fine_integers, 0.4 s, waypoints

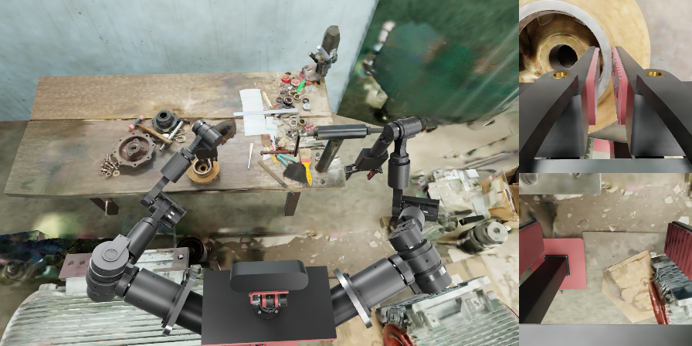R 450 -431 153, 3 1 -100, -2 -100 -1, 86. L 595 222 63, 12 2 -99, 16 -99 0, 10. Camera -136 30 1343, 47 -3 -88, -4 -100 1
45048,-43078,15280,-31267,269,-517,8560,59525,22184,6324,-31117,-2429,-1946,958

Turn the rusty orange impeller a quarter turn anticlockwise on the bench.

45041,-43075,15273,-31269,259,-513,8560,61009,22398,6573,-30206,-7074,-1943,0
